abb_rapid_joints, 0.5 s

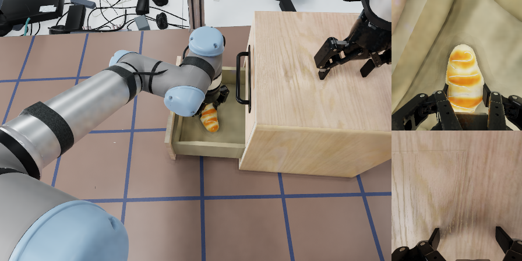R joints 82 -90 91 -92 -91 -9, 514 -318 331, 0 0 -100, 2 -100 0, 88. L joints -114 -125 -84 -60 89 -49, 578 -24 72, 0 0 -100, 43 -90 0, 53. Camera 175 -15 793, 42 4 -91, -1 -100 -5
T_ROB_R: MoveAbsJ [81.5,-89.7,90.7,-91.9,-90.6,-8.6], vmax, fine, tool0;
T_ROB_R: g_MoveTo 88.4;
T_ROB_L: MoveAbsJ [-113.7,-125.5,-83.7,-60.4,89.4,-48.9], vmax, fine, tool0;
T_ROB_L: g_MoveTo 53.2;

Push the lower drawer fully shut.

T_ROB_R: g_MoveTo 88.3;
T_ROB_L: MoveAbsJ [-113.7,-125.1,-83.7,-60.8,89.4,-48.9], vmax, fine, tool0;
T_ROB_L: g_MoveTo 73.8;
